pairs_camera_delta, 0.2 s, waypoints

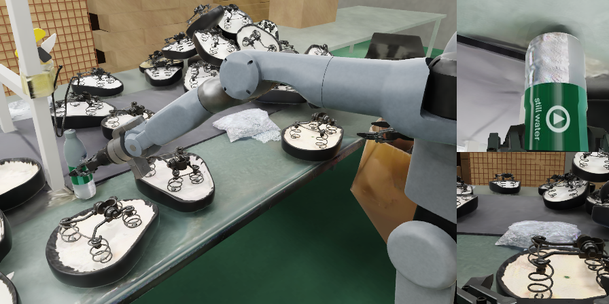R 443 -76 1122, -70 -13 71, 69 -37 62, 103. L -455 54 1038, -81 29 51, -34 46 -82, 55. Camera 661, 1 -87 -49

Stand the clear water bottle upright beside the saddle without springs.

L: position x=+0 y=+4 z=+2 rotation rx=-0.1 ry=+0.0 rz=+0.0 grip=-41
